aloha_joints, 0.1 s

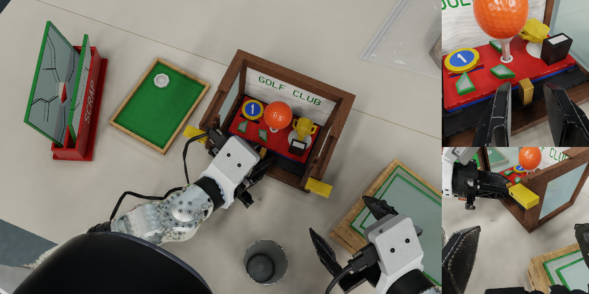R joints -13 -46 -10 -26 31 41 51, 278 -123 112, 49 76 -42, 84 -54 0, 83. L joints -23 15 -30 -18 -23 37 23, 337 17 42, 88 -32 -34, -34 -94 1, 27. Camera 99 -34 681, 32 17 -93, 46 -89 0
[-0.397, 0.269, -0.521, -0.322, -0.396, 0.654, 0.406, 0.33, -0.223, -0.807, -0.170, -0.448, 0.548, 0.715, 0.887, 1.00]

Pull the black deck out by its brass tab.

[-0.397, 0.269, -0.521, -0.322, -0.396, 0.654, 0.406, 0.31, -0.223, -0.807, -0.170, -0.448, 0.548, 0.715, 0.887, 1.00]
